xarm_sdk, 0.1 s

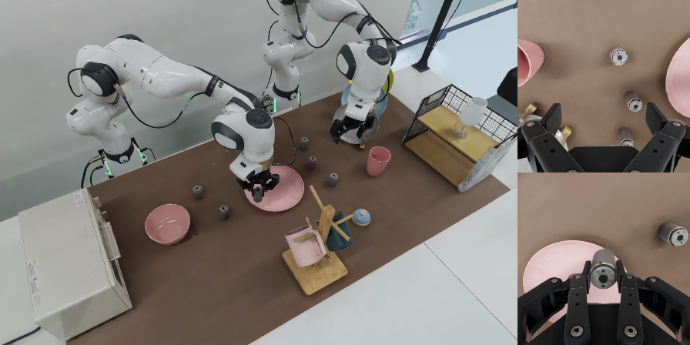R 558 -57 129, -2 1 -100, -52 -85 0, 32. L 560 299 205, -5 -4 -100, -17 -98 5, 87. Camera 1169 -395 1100, -55 31 -78, 49 87 0
right.set_servo_cartesian([557.7, -57.0, 128.6, 179.9, 1.1, -31.5])
right.set_gripper_position(313)
left.set_servo_cartesian([559.9, 298.7, 204.6, 177.1, 2.6, -9.9])
left.set_gripper_position(844)

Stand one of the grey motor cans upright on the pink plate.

right.set_servo_cartesian([560.9, -19.4, 125.3, 179.9, 0.2, -31.7])
right.set_gripper_position(0)
left.set_servo_cartesian([572.8, 281.1, 171.4, 178.4, 1.8, -14.7])
left.set_gripper_position(598)
